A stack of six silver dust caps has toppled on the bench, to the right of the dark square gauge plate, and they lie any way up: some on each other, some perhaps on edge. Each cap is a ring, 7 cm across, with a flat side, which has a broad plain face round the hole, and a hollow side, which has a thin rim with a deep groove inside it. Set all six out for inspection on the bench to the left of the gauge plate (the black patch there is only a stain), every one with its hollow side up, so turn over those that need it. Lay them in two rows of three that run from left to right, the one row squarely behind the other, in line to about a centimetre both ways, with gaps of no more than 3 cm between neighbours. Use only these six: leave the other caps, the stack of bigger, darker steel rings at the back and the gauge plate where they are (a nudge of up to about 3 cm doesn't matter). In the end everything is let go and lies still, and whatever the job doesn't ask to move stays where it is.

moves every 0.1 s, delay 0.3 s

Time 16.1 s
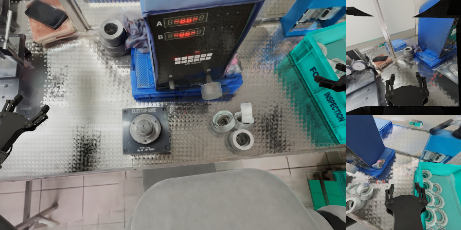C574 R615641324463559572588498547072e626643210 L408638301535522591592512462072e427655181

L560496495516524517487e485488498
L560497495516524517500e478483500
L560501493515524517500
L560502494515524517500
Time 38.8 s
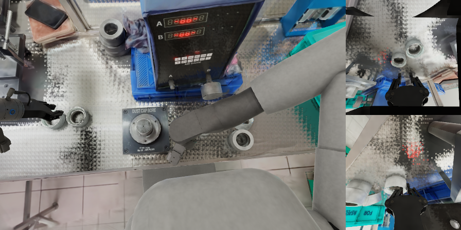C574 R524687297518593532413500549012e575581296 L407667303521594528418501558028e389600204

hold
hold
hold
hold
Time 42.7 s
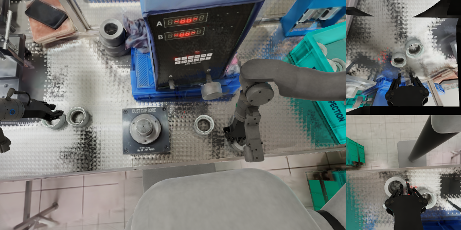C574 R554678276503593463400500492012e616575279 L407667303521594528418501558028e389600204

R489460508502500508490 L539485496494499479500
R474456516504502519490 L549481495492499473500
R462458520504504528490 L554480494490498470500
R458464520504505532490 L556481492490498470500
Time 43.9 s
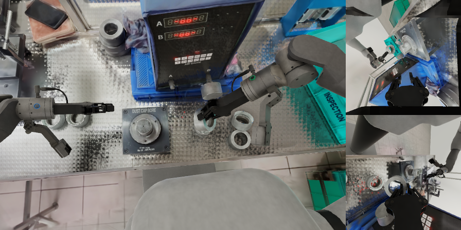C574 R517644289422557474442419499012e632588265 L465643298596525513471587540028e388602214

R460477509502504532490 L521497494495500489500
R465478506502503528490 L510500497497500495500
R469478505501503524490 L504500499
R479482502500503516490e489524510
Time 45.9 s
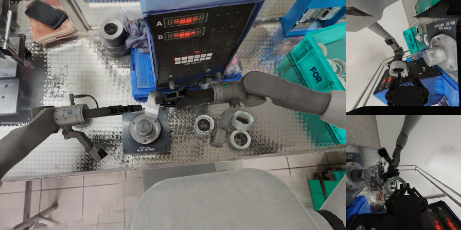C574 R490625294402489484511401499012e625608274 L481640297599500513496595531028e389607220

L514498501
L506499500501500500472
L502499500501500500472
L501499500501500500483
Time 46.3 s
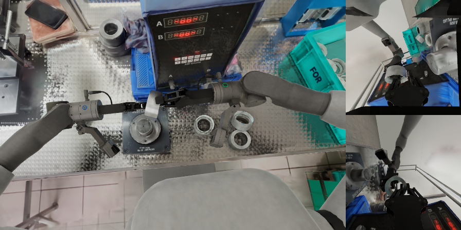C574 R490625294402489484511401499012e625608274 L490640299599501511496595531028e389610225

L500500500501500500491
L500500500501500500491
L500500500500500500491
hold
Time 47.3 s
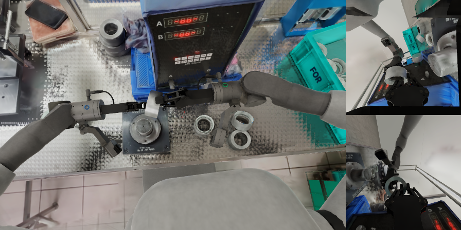C574 R490625294402489484511401499018e625608274 L491640299599501511496595532010e390610226

R500502499
hold
R507502500
R513502501
R529506503500499496505 L493500499501499503491
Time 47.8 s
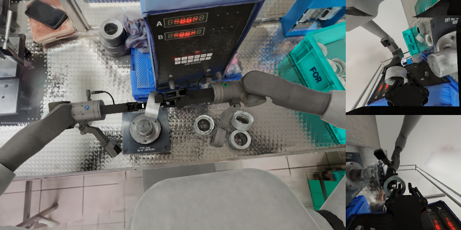C574 R490625294402489484511401499025e626608273 L491640299599501511496595531010e389610225

R542511503500498491505 L486502498501499506491
R552518503500497480500 L468506496502498513491
R555524499500495472500 L454509495503497518491
R549522497501494469500e514483476 L440510494504495523491
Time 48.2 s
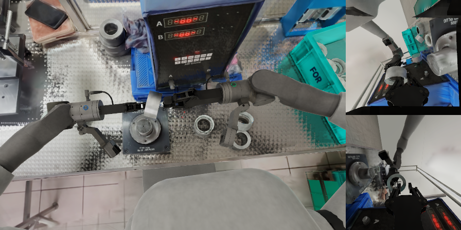C574 R500628294402495481505400499029e630605268 L488641298599505512492595532010e389607222

R543522496501494469500e507486487 L433512493504495526491
R537520495502493469500 L429513493505495527491
R535522494502493468500 L430512493505495527491
R532522493501493468500 L430513493505495527491
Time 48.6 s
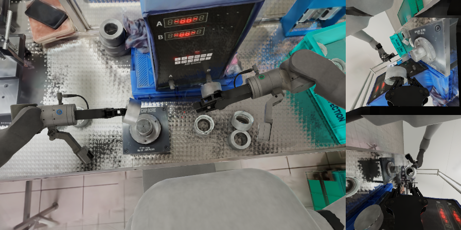C574 R521639292411537473462408498029e636597260 L466646294592535516461586533010e388601209

R531522492501493469500 L430513493505495526491e507476473
R529523491501492468500 L430515492504495526491e508472477
R528524490500492468500e482483525 L429520490503495527491
R527526490500492468500e477483528 L431522490503495526491
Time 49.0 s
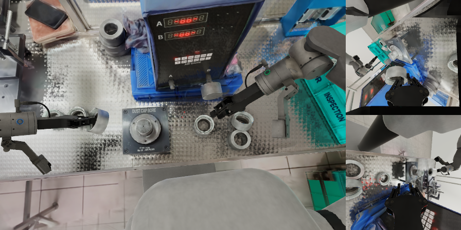C574 R535650290441573467425435491029e633590263 L438652290571566525430563535010e391594195

R526527489499492468500 L431522490503495526491
R524528489499493471500 L434526489503496526491e509479488
R520529489500494475500 L435531489503496525491e508480491
R513524491500496484500 L449538489501497520491
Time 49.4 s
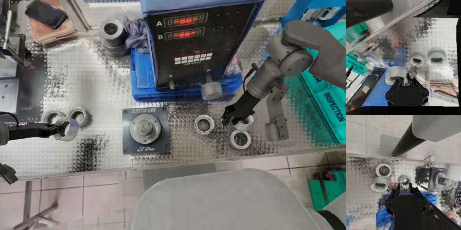C574 R546659287478591464406470482029e627584271 L413659286544585530412534532010e394586189

R506519492499497493500e482489512 L462541491500497514491
R502511497e487484505 L481533494500499507491
R503503500 L493524496
L498513498
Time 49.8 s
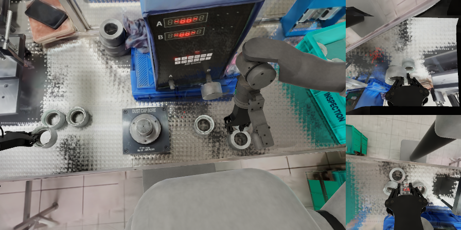C574 R553671283508593464403499476029e616579281 L389674282512593535404502527010e396581186

Re496494501 L498506498
Re496495501 L497501499
L497501499
L497501499
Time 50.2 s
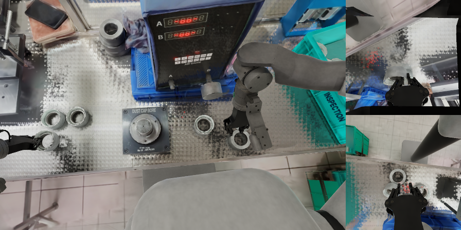C574 R554672283509593464403500475029e614576281 L388680281511593535404501527010e395582187

L498501499
L498501499
hold
hold
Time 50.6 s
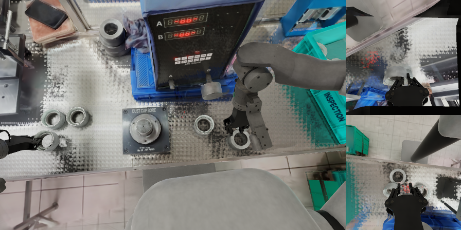C574 R554671283509593464403500475029e613575281 L388680281510593535404500527010e395582187

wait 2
R500506497500497500500 L500505499
R500511494500495500500 L500511499
R501522486499491499500e489502509 L501516499
R502530482499488499500e487507512 L501517499499500500491
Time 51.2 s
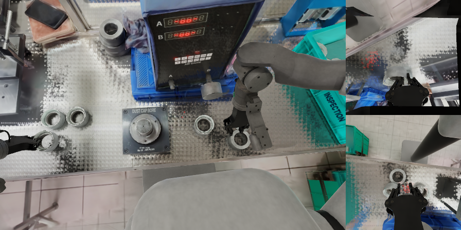C574 R554672283510593465404500474029e612575282 L387680281510593535404500527010e395582188

R504527482498490499500 L501514499
R503521485498494500500 L502510500
R502514491 L501505501
R501510492 L501502501
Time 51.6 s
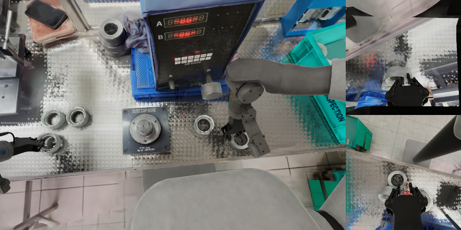C574 R555682279515593467408501461029e609577285 L387686280509594534404500527010e394583189

R500505496500500500471 L501500501500500500514
R500502497499500500471 L502500501500500500513
R500500498499500500482 L502500500500500499510
R500500498500500500489
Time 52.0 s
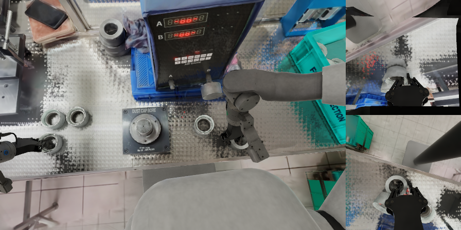C574 R555686276516593467409501459019e609580286 L387688280509594534404499527011e394584190

R500500498500500500489
R500500499500500500489
hold
R500494499 L500495499
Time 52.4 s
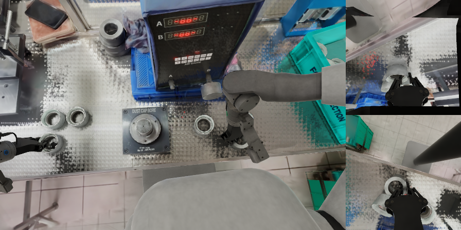C574 R555686276516593466409500459012e609581286 L387687281510594534404500527021e394584190

R500488499 L500488498
R497472502500500502490 L504473497500500497508
R494459505501500504490 L510462497500501494508
R483447510502501511490 L527455500500501486505
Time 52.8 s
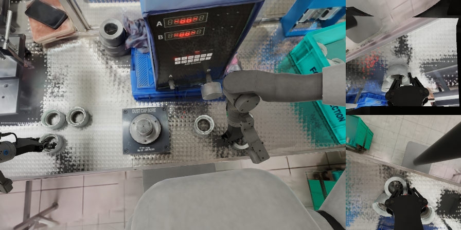C574 R555685276516593466409500459012e610580285 L387687280510594534404501527021e394584189

R473441512502501517490 L542453501500502478500
R462442514503502523490e519484474 L551458504500503473500
R455446515503503527490e519495478 L553463505500502471500
R450451515503503530490 L557469506499502470500
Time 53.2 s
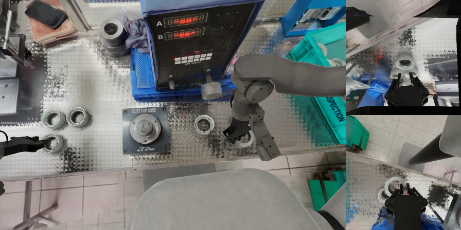C574 R549665277503593464409487460012e615572278 L399670279531590532407521529028e396581186

R447454515502503532490 L558473506499503470500e493505515
R447460512501503532490 L559477506499503469500e492506518
R447464512501504532490e513537501 L559480505498503469500
R446468510501503532490e509542505 L559481505498504469500
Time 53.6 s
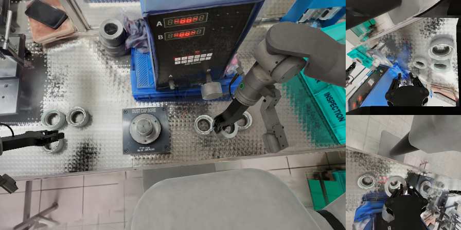C574 R529645281463586466421451463012e623574272 L423656283567567532426559532028e395583188

R445469509500503533490 L561481504498504469500
R446473507499503533490 L561483504498504469500
R447477507499503533490 L561483504498504469500
R452484504499502529490 L554486503498504473500
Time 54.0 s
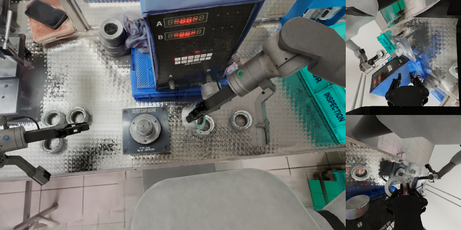C574 R509633284431565468445424465012e626586273 L444647286589536529455583534028e391588196

R458488503499502525490 L548489502498504476500
R471494501499501517490e488533509 L532493501499502483500
R482499499499501510490e491526505 L521496500499501490500
R491498500499501506490 L509498500499501496500
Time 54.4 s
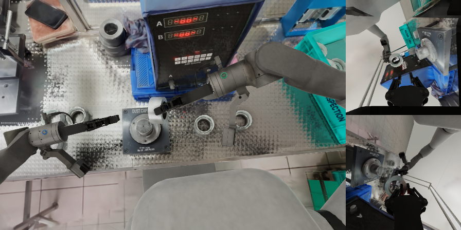C574 R487624287408525471485407467012e623600277 L469640290597493524498594535028e388599207

R497498500 L503500499
R499497501
R499497501
R499496500
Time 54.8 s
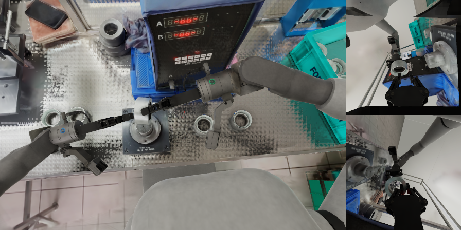C574 R482625286406517472492405468012e620607279 L474638290596485523507594534028e388604212

R499496500
R500497500
hold
hold
hold
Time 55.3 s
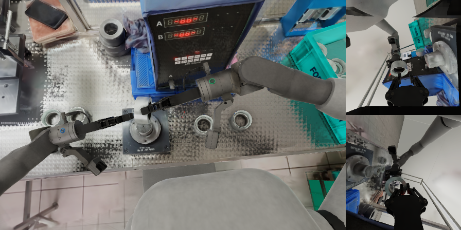C574 R482624287405517472493405468012e620607279 L474639290596485523507594534028e388604212

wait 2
L505499502
L510499505
L518497508
L524495510
L522494507
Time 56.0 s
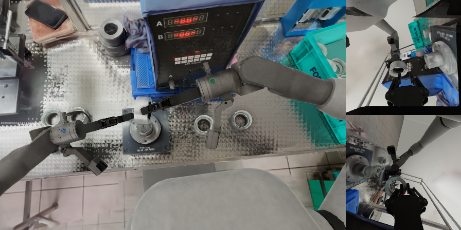C574 R482624286405516472493405468012e620607279 L475639290596485523506594534028e388605212

L518495505
L512496504
L509496502
L505497501501500499472
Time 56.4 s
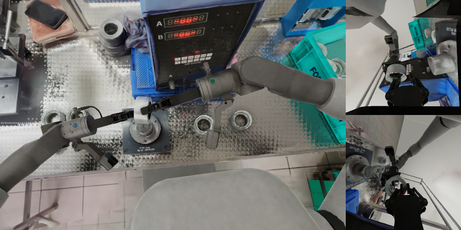C574 R482624286405516472493405468012e620607279 L483638294596485523506594534028e388608216

L502498501501500499472
L501499501500500499483
L500500501500500500490
L500500500500500500489
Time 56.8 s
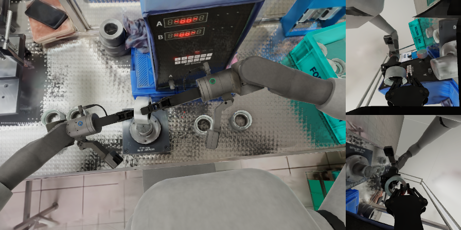C574 R482624287405516472493405468012e620607279 L486637294596484522507594535012e389609217

L500500500500500500490
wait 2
R499500500500500500514
R499500500500500500514
R500500500500500500512
R501503501
R501503501
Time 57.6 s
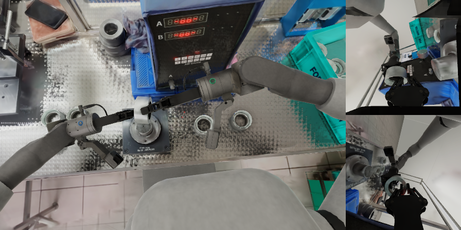C574 R482623286405516472494405468022e620607279 L485638294596484523507594534012e389610217

R500502501
R500502500
R506501502
R512499503
R527498507498502499508 L496501502502501504490
R539497511497504499508 L492503503503502507490
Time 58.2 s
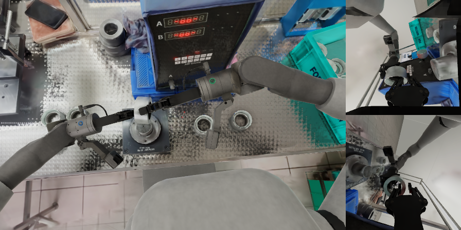C574 R483623287405516472493405468024e622607278 L486638294596484522507594534012e389609217

R553498515492510499506 L481508508506503515490
R562499516487514499500 L473512510509504522490
R567503515483517498500e533491435 L465513516512505528490
R567506515480519497500e526489434 L462514517513507530490
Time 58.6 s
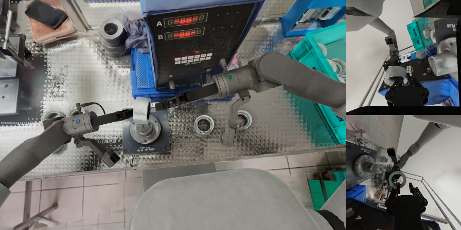C574 R495623290404516475491404473031e628605270 L484639294598491519501593537012e388609217

R567507514479520497500 L460514519514507531490
R567507515478520497500 L461514518514507530490
R567507514477520496500 L462515517513507530490
R568508515476520496500 L462516517513507530490
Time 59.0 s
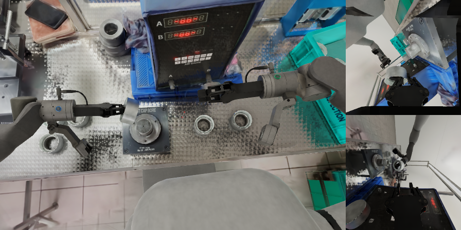C574 R524624298401516498484402505032e642599244 L468647299593536509465577553012e388605217

R569507515476520496500 L463518517513508530490
R569507516476520496500 L463520516513508530490
R569506516475520496500e494474476 L464525515513508530490
R569506515474519497500e494474485 L465530513512508530490
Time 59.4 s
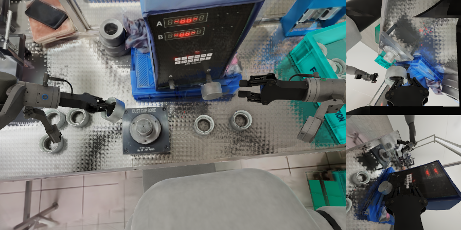C574 R551626305405525517485411544032e644591224 L451656304569572509444545569012e388605220

R561507512477516497500 L472538510510507525490
R554506511480514498500 L478545508508506519490
R537502508487510499500 L488539502503503510490
R524500506492506499500 L497527499500501504490
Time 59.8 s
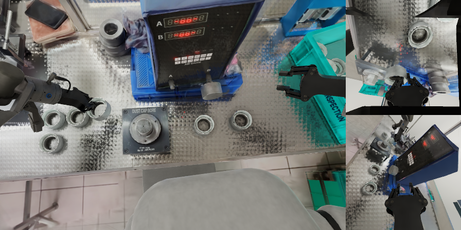C574 R574628311412537529495430572032e643584216 L437667309538591516440511579012e389605222

R510499502496503500500 L500513500
R503499502 L499506500
L498502501e500495500
L498502500e500495500
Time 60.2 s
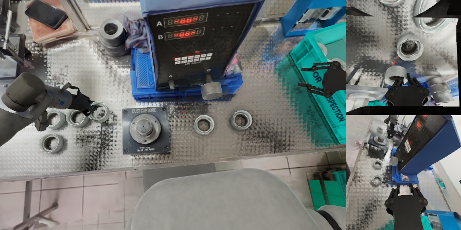C574 R587629314416544532503444583032e642582215 L434679310526595518442500582012e389606223

L497500501
L498500501
hold
hold
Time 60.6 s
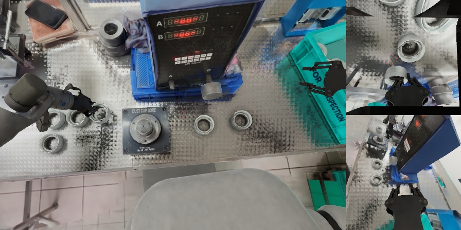C574 R588629314416544533503445583032e642582215 L434680310526595518442500582012e389605224

hold
hold
hold
L500505501
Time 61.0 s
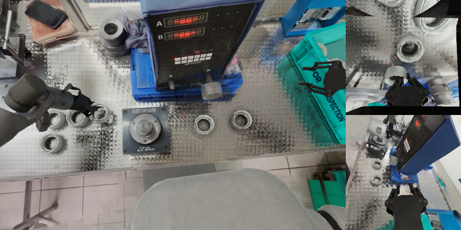C574 R588629314416544533504445583032e642581215 L433680310525595518442500582012e389605224

L500511501500500499490
L501517500
L501519499
L501516498
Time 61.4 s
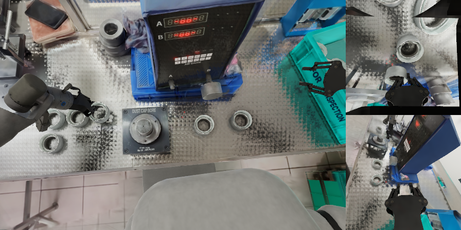C574 R587629314416544533504445583032e642582215 L433681310526595519442499582012e389605224

L501512498
L502506499499500500514e500495504
L502503499499500500513e500495504
L500499501500501500511
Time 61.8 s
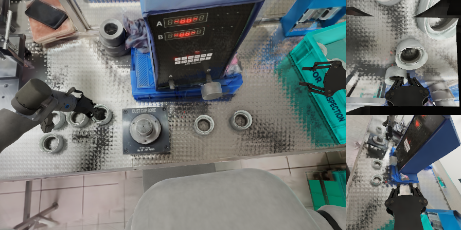C574 R587629314416544533504445583032e642582215 L433687310526595519442500581012e389606224

hold
hold
hold
hold
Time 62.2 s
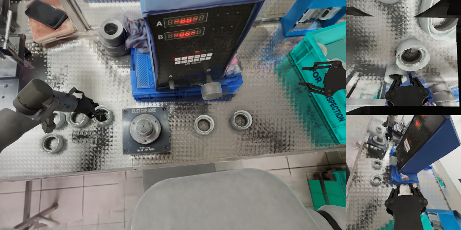C574 R587629314416544533504445583032e642582215 L433688310527595518442501582023e389605225

L500495500
L499488500
L505473503501501500505
L510461505502502499505
L529454506504505498500
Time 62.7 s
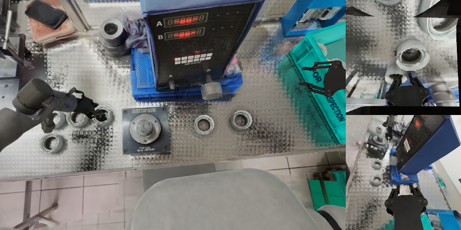C574 R587629314416544533504445583032e642582215 L433687310527595517442501582023e389605225

L542454505504508499500
L558461500503513499500e506488525
L562468498503515500500e509485531
L564476493502516502500
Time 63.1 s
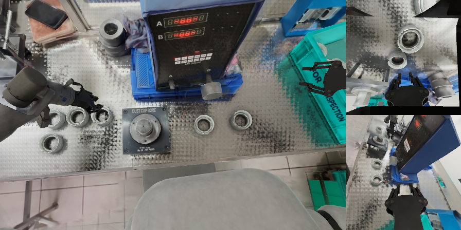C574 R587629314416544533504445583032e642582215 L440672311528594518446500584028e389602227

L565480491502517502500
L567487486501519503500
L567490484500520505500
L567495481499522507500e540472552
